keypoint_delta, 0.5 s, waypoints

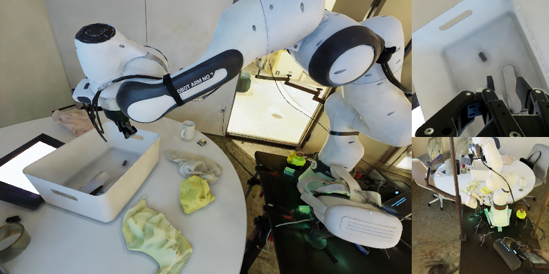R -243 335 507, -12 90 43, 75 37 -56, 33. Camera 594, 7 53 85, 99 -14 0

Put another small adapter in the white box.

R700443414501495505486497505
